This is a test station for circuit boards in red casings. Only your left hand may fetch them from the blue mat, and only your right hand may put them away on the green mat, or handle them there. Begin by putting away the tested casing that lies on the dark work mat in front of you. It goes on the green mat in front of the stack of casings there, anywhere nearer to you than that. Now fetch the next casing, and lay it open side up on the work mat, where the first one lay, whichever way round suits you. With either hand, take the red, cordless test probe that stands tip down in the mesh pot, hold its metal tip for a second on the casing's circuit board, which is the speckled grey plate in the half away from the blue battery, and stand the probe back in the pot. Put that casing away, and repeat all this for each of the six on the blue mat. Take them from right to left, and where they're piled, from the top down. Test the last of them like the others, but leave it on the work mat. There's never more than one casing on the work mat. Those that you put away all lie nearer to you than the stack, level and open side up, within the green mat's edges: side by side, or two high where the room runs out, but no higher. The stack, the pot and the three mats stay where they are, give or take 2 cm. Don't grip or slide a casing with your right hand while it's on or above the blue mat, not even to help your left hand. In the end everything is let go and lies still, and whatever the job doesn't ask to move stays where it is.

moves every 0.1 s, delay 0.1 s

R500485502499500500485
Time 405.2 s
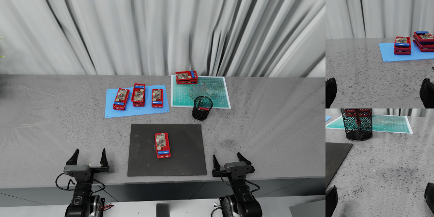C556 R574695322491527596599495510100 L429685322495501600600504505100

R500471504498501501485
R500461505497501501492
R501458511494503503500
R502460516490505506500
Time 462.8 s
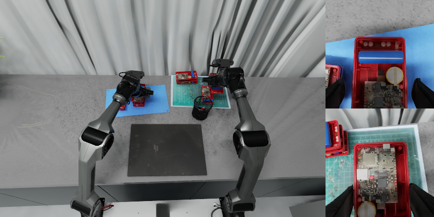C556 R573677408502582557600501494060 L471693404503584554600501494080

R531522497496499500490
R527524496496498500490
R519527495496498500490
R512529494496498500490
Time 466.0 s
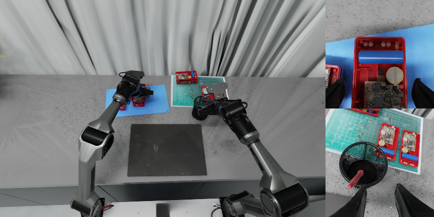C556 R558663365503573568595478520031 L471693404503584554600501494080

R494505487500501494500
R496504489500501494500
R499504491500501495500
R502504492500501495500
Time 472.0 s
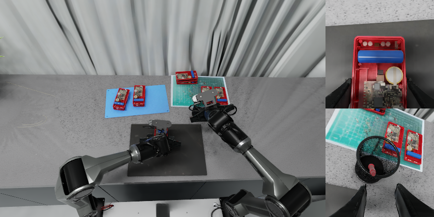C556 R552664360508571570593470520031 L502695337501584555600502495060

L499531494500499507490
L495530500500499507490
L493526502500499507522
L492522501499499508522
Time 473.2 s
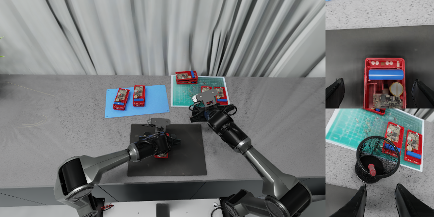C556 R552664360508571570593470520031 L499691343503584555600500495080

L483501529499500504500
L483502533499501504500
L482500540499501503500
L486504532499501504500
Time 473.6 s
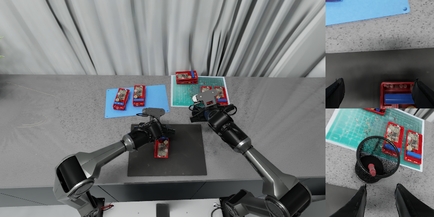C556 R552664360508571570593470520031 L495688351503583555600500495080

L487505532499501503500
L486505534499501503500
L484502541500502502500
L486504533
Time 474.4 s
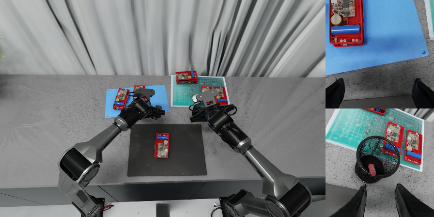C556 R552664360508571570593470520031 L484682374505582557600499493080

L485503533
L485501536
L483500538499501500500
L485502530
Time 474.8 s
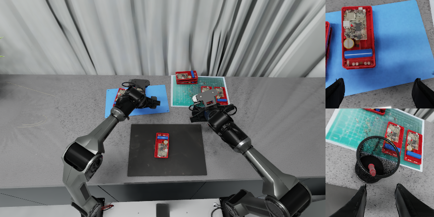C556 R552664360508571570593470520031 L480680383506581558600498493080

L488503525
L490503523499501500500
L492503522
L493503519
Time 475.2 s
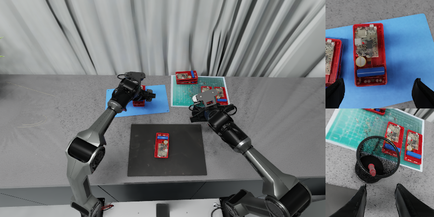C556 R552664360508571570593470520031 L475678391506581558600498492080

L494503517
L496504514
L498505510
L498505510
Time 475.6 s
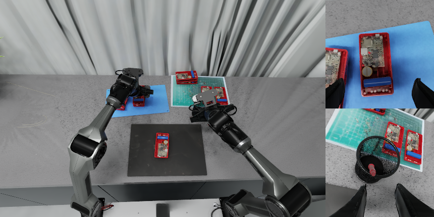C556 R552664360508571570593470520031 L472678395506581558600499492080

L498504511500500499500
L497503512
L496503512
L498503510
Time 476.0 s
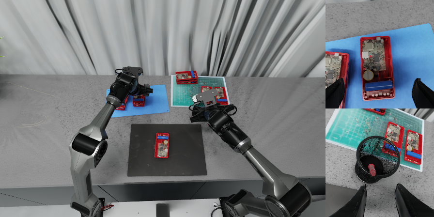C556 R552664360508571570593470520031 L472677396506581558600499492080

L499504507
L500505505
L501505504
L501505504
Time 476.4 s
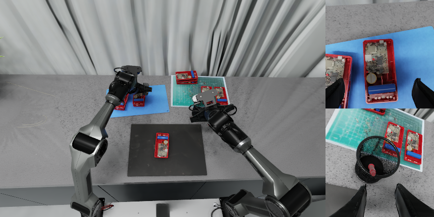C556 R552664360508571570593470520031 L471677398505581558600499492080

L501505504
L501505505
L501505505
L501505504
L501505504
L501504504
L501505505
L501505504
R496503506500503505500 L501505504
R493505512499505510500 L501505504
R490509517499509515500 L501504504
R490513519498512519500 L501505504
R493520518497510516500 L501504504
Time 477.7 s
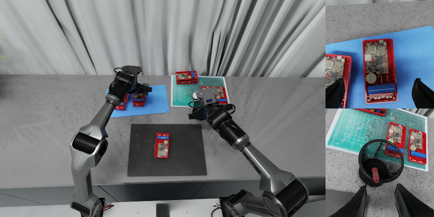C556 R551666363506572569597478514031 L471678398506581558600499492080

R496524516497507511500 L501503504
R498522513499504506500 L501503504
R499520511500502504500 L501503504
R500514506500501503470 L501502504
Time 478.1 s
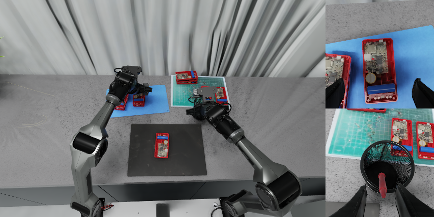C556 R549672368504574567599488507031 L471678398506581558600499492080

R501508504500500502470 L501501503
R501504502500500501484 L501500503
R501503501500500501494 L500501503
R500504501500500501494 L500501502
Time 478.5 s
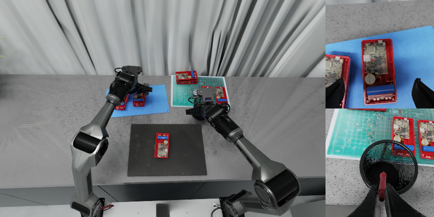C556 R549673369504574567599489506008 L471678398506581558600498492080

R500503501500500501494 L500501502
R500488498 L500501502
R500472496501499501494 L500501502
R501453491503498502494 L500501502
R501441487505497504494 L500501502
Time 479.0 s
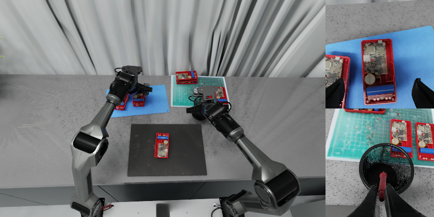C556 R550669369504574567599489506008 L471678398506581558600498492080

R501436480509495506494 L501501502
R501437476512493507494
R491457469508491508494
R481475464504490508494
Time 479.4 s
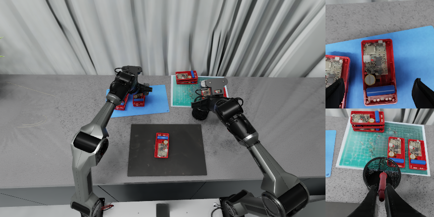C556 R551650364499568573599492509008 L471679398506582558600498492080

R475488465500490508494
R472499465497490508494
R470507466495490509494
R468511465494490509494
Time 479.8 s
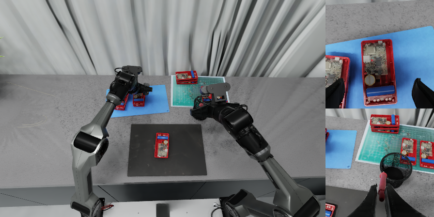C556 R545645352487567573598498519008 L471679398506581558600498492080

R466513465493490509494
R466515466492490509494
R466517466491490509494
R475513477493492507494
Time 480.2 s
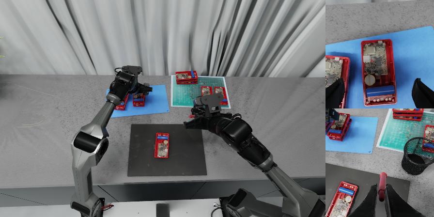C556 R536648341475570567595507529008 L471679398506581558600498492080

R474515478492493506494
R471517476491493505494
R465521471489492506494
R473518479491494504494
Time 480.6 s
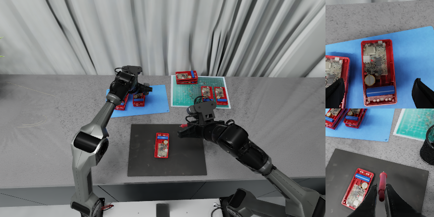C556 R528652334467573560593514535008 L471679398506581558600498492080

R472520480490494503494
R470522480490494502494
R469524479490495501494
R472523481490495501494
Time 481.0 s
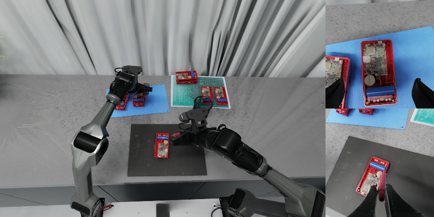C556 R521655327462576552590519539008 L471679399506581558600498492080

R475520485492497499494
R478517489493498498494
R480515491494499498494
R484511494495499498494
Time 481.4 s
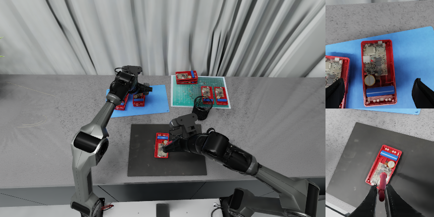C556 R515661322462580545589520541008 L471679399506581558600498492080

R487508496497500499494
R490509497497500499494
R492510499498500498494
R493511499498500498494
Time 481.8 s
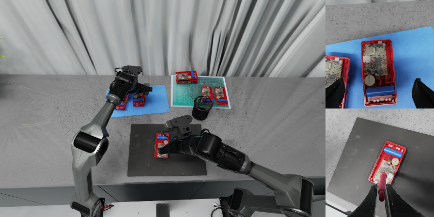C556 R512663322463582544590519540008 L471679399506581558600498492080

R494511499
R495509499
R496508499
R496508499
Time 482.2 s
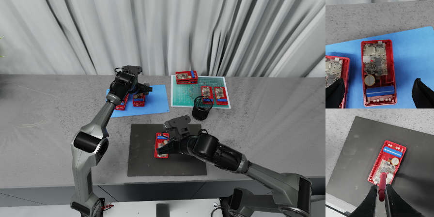C556 R512664322465583544590518539008 L471679399506581558600498492080

R496508498
R496508498
R496508499
R496508499
R496507498
R496507498
R496507498
R496507498
R496507498
R496507499
R495517497
R494525495
R495526496
R496521498
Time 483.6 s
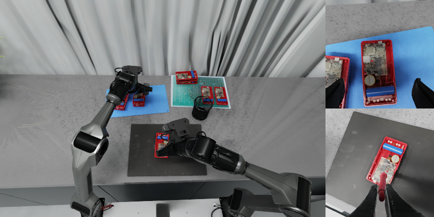C556 R511668321465583543590517540008 L471679399506581558600498492080

R496518499
R495517499
R495514499
R495512499
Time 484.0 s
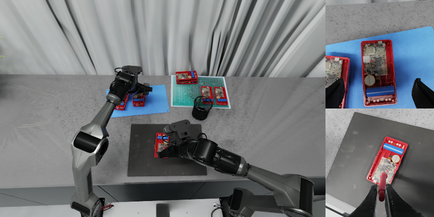C556 R512668321464582544590518540008 L471679399506581558600498492080

R495512499
R495512499
R495512499
R495512499
R495512499
R495511499
R495511499
R495511499
R497499498498499501494
R500486497498498503494
R513473508502500504494
R527463518505501505494
R535463525508503504494
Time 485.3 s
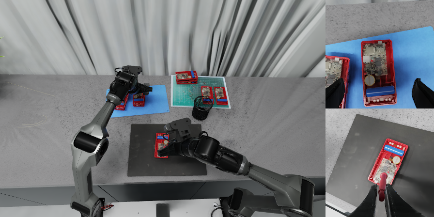C556 R513665322463581545590519540008 L471679399506581558600498492080

R536466525509504504494
R533471524509504503494
R521479515506503503494
R519479516507503502494
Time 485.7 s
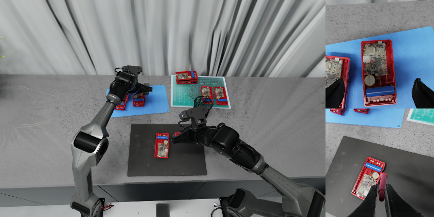C556 R524657331464576554591517537008 L471679399506581558600498492080

R521478520508504501494
R527475526510506500494
R521477520509504501494
R520478523509504499494
